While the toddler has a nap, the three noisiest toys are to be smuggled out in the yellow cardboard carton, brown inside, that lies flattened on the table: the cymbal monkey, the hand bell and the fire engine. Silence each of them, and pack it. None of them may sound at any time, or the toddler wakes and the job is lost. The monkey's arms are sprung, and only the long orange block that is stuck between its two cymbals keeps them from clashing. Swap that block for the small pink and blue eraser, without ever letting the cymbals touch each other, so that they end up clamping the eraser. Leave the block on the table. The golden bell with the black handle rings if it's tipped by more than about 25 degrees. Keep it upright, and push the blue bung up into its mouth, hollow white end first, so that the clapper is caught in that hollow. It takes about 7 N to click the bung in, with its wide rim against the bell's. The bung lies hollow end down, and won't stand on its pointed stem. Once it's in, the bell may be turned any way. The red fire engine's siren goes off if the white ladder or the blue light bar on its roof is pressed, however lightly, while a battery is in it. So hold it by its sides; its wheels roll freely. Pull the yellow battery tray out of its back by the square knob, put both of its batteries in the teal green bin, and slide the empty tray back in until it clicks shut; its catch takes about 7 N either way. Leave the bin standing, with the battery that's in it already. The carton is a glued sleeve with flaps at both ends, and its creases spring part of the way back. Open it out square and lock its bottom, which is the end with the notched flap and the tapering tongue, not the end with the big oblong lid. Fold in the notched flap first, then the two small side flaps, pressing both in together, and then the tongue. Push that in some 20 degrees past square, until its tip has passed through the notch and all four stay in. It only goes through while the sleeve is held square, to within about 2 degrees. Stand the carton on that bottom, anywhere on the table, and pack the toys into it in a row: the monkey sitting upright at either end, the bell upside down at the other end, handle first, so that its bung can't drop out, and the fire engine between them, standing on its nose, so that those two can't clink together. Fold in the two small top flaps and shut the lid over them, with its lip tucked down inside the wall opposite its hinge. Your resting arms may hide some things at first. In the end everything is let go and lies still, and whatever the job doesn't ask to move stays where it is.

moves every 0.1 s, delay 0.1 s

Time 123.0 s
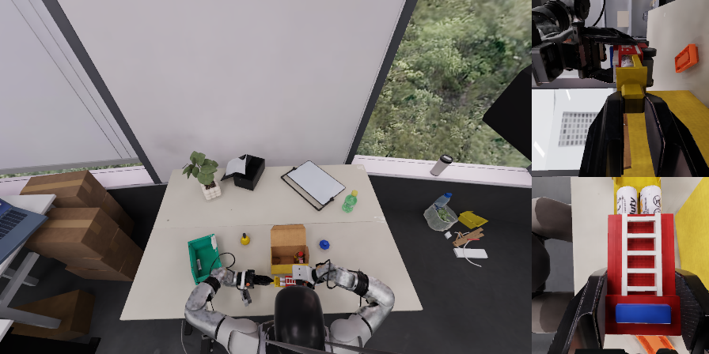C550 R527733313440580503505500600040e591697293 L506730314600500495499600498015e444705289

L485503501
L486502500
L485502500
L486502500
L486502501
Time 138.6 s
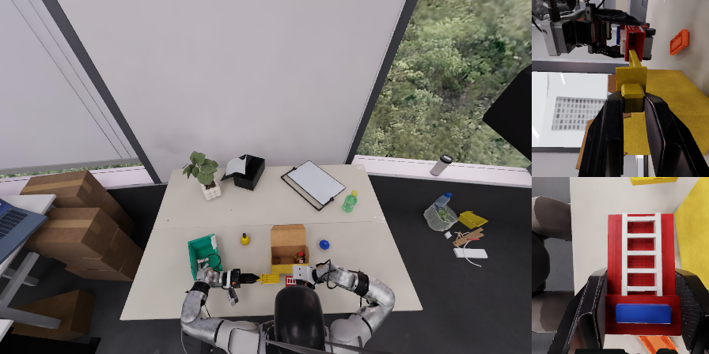C550 R528733313441581503506500600040e592697293 L494728316600502503498600493015e442707283

L509503495505507500490e502498507
L506504495502505501490
L504504496
L503502497
L503501498
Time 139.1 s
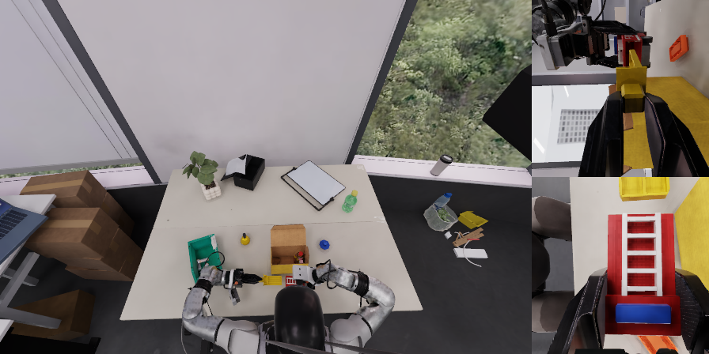C550 R528733313441581503506500600040e592697293 L496728315600502497498600499015e443707284

L503501498
L502501498
L502500498
L501500498
hold
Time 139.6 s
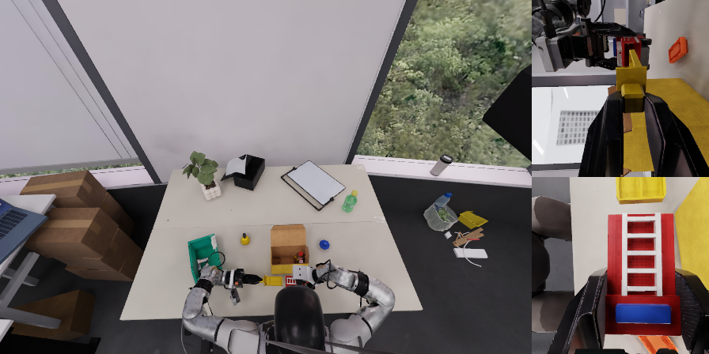C550 R528733313441581503506500600040e592697293 L497728315600502496498600498015e443707285

hold
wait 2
L505501500
L509502500
L509500501
L509498501
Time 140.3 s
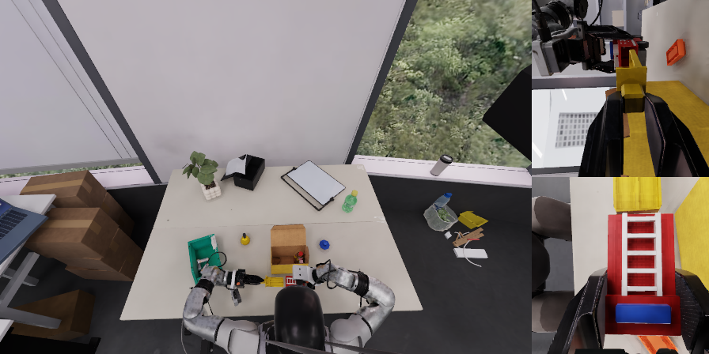C550 R528733313441581503506500600040e592697293 L498729314600504495496600499015e443708285

L509498501
L509498500
L509498500
L509498500
L509498501
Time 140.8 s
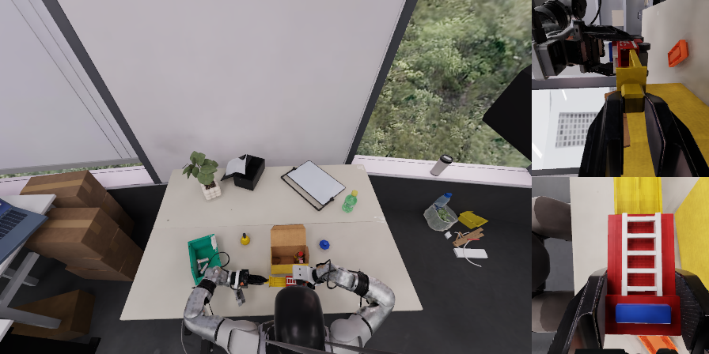C550 R528733313441581503506500600040e592697293 L502730314600504495496600499015e443708285

L506498501
L503497501
L502497500
L502497500
L501497501
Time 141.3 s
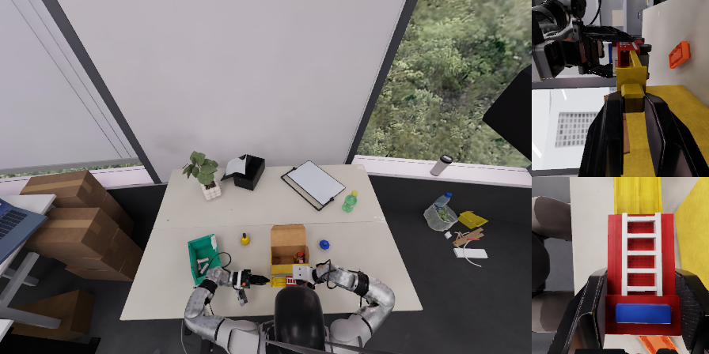C550 R528733313441581503506500600040e592697293 L504730314600504496496600499015e444709285

L500498501
hold
hold
hold
hold
hold
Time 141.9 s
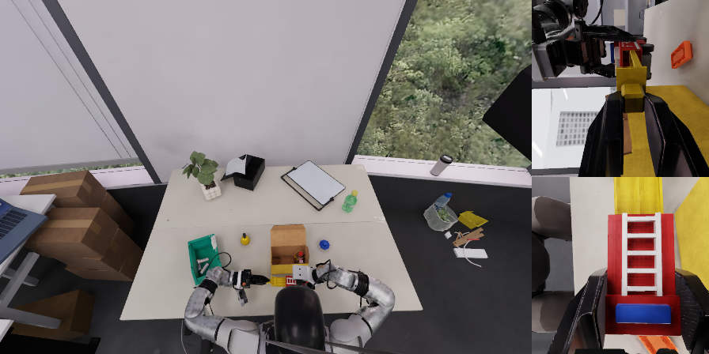C550 R528733313441581503506500600040e592697293 L504729314600503496497600498015e444709285

L507501500
L515502500
L520502500
L520502500
L519502500
L518501500
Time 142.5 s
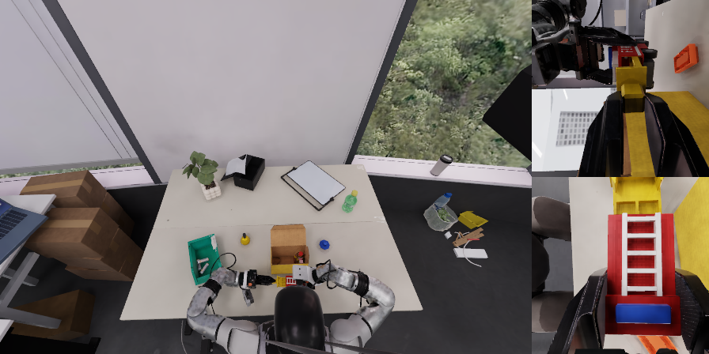C550 R528733313441581503506500600040e592697293 L510730314600503495497600498015e445711286

R498499500 L514500500
R496498500 L513499500
L511501499
L511501499
L508501499
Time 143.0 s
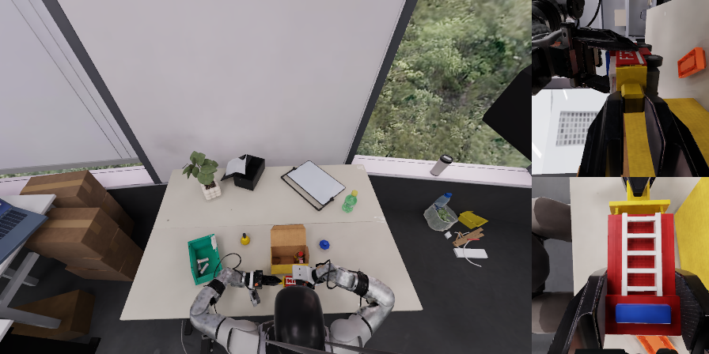C550 R527733313441581503506500600040e592697293 L515731314600502496497600498015e447713287

L508499500
L510499499
R498499500 L512498499
R497498500 L512498499
R497498500 L508498498
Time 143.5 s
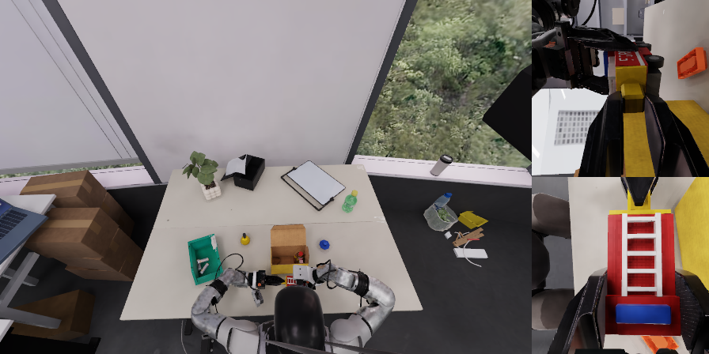C550 R529734313442582503507501600040e592697293 L518731314600504497496600498015e447714288

R496498499 L507497498
R495498499 L506497498
R495497499 L505497498
R495497499 L505497498
R495497499500498502490 L505497497
R494497499500498502490 L505497498
R494497500 L505497498
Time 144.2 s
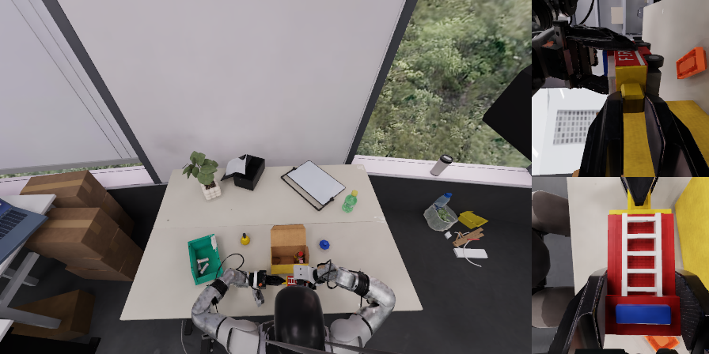C550 R529734313443582503507501600040e592697293 L519731314600504497496600497015e448715288

R495498500 L505497497
R495498499501498502490 L504497497
R495498499501498503490 L504497497
R495498499501498503490 L504497497
R494497499501498503490 L504497497
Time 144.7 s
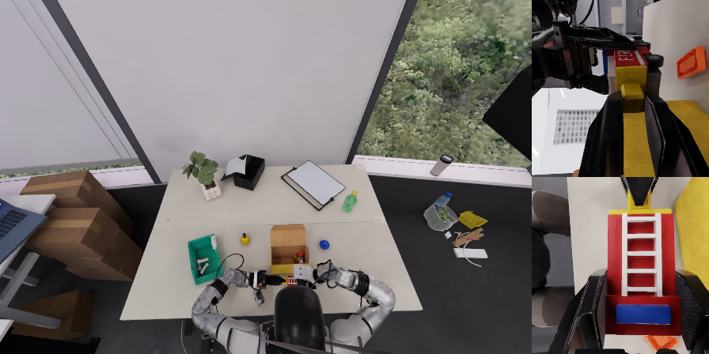C550 R529734314443582503507501600040e592696293 L519732315600504497496600498015e448715288

R494497499501498502490 L504497497
R494497499501498502490 L504496497
R494497499501498502504 L502498498
R495497499 L499500499
R495498499501499502527
